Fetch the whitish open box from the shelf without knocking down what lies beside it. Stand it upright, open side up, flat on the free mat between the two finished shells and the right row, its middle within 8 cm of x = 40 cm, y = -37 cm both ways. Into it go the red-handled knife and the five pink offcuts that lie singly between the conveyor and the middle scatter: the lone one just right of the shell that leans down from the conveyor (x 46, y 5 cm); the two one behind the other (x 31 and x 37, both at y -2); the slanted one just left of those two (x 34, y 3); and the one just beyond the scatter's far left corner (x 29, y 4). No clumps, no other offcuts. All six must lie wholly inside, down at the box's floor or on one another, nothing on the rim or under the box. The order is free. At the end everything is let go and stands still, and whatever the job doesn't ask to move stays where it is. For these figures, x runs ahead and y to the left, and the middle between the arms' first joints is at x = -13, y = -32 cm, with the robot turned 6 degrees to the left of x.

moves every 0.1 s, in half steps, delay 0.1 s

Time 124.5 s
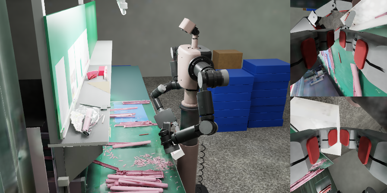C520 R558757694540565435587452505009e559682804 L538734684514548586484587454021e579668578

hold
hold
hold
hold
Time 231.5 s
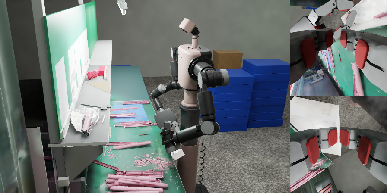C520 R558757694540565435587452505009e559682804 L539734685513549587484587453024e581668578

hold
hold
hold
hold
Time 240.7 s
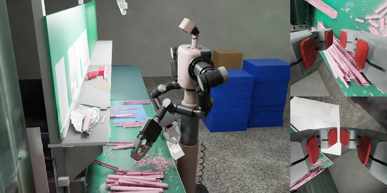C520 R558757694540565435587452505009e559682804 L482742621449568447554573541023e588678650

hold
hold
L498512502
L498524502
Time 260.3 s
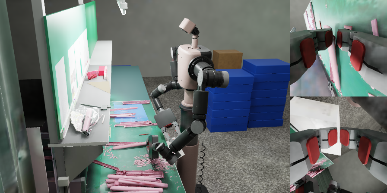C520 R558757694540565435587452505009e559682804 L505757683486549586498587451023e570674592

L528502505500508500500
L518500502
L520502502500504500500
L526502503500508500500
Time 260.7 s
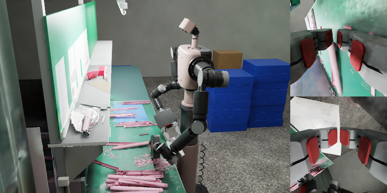C520 R558757694540565435587452505009e559682804 L510757684490548587495587451022e570674591

L528502503500508500500
L516500502
L518500500500504498500
L526502501500506498500
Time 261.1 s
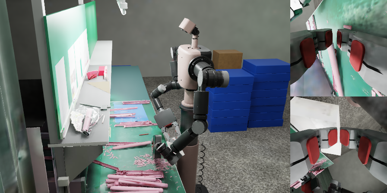C520 R558757694540565435587452505009e559682804 L514757684493548587493587451023e571674591

L528502501500508500500
L518502500
L518502500498504500500
L526500501498506500500
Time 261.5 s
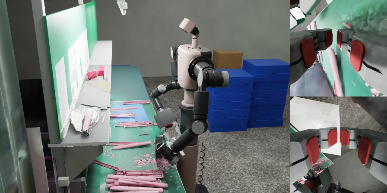C520 R558757694540565435587452505009e559682804 L520757684498548588491587452023e571673590

L530502501500508500500
L518502500
L516500500500504500500
L524500498500504498500
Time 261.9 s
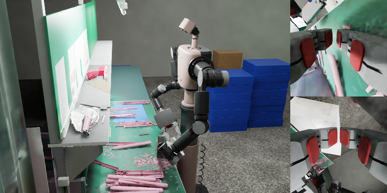C520 R558757694540565435587452505009e559682804 L524757685501548588489587452022e572673589

L528502499500506498500
L518502500
L518500500500502500500
L526502497500504500500
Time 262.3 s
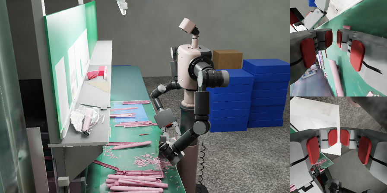C520 R558757694540565435587452505009e559682804 L529757684505548588487587453023e573673589

L528502497500506500500
L516502498
L518502498498504500500
L526500499
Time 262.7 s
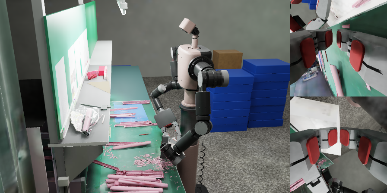C520 R558757694540565435587452505009e559682804 L534757684508548587486587453022e575673588

L530502497500504500500
L520502496
L516500498500502500500
L524502496500504498500
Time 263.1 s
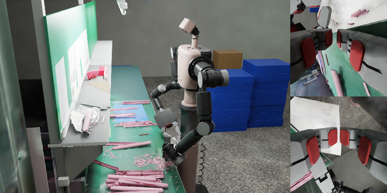C520 R558757694540565435587452505009e559682804 L538757684510548587484587453023e578673586

L529502495
L516502498
L506490499
L498476500
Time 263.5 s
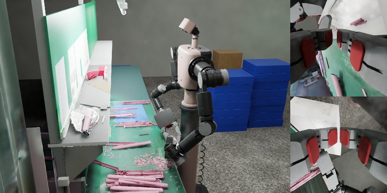C520 R558757694540565435587452505009e559682804 L543757683512548587484587454022e579673586

L498474500
L498474500
L498474500
L498472500
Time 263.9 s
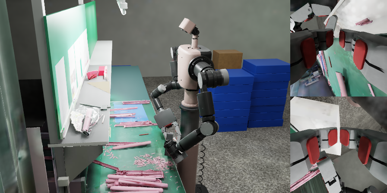C520 R558757694540565435587452505009e559682804 L543751683512548587484587454022e581672583

L498472500e500486480
L498476498e498488482
L498478498
L492476499
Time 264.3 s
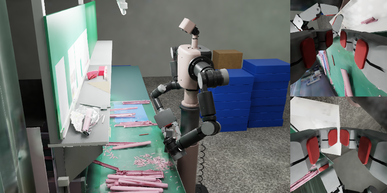C520 R558757694540565435587452505009e559682804 L542745683512548587484587453023e582669579

L492474499
L492474499
L492474501
L490476501
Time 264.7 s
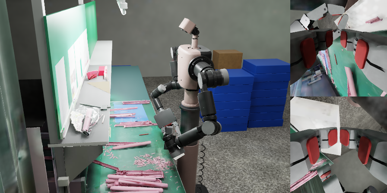C520 R558757694540565435587452505009e559682804 L541740683512548587485587453024e582668577

L490476499
L492474499
L494482499
L496494500
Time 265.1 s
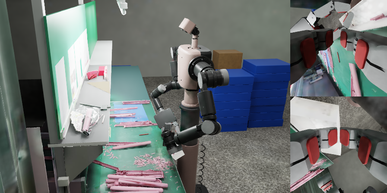C520 R558757694540565435587452505009e559682804 L540735683512548587485587453024e581666576

hold
hold
hold
hold
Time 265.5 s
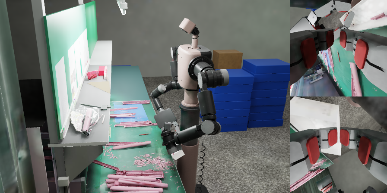C520 R558757694540565435587452505009e559682804 L539735683512548587485587453023e581666575

hold
hold
hold
hold
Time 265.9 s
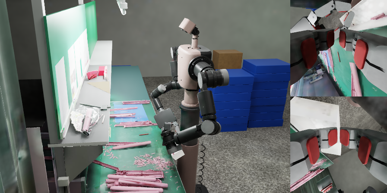C520 R558757694540565435587452505009e559682804 L539735683512548587485587453022e581666575

hold
hold
hold
hold
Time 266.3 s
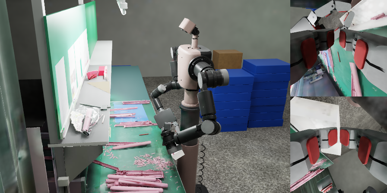C520 R558757694540565435587452505009e559682804 L539735683512548587485587453021e581666575

hold
hold
hold
hold
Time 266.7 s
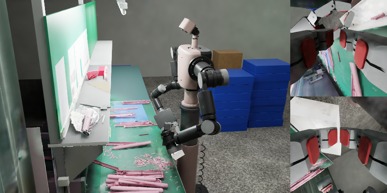C520 R558757694540565435587452505009e559682804 L539735683512548587485587453022e581666575

hold
hold
hold
hold
